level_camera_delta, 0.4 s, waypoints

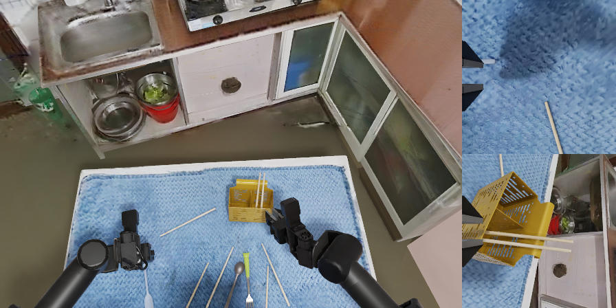R 123 1115 413, -37 61 70, 91 8 41, 17. L -293 1207 295, 2 99 12, 98 -4 19, 18. Camera 1285, -1 87 50, 100 1 0

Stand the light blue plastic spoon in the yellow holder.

R503551439452500475501 L491507489496498501502
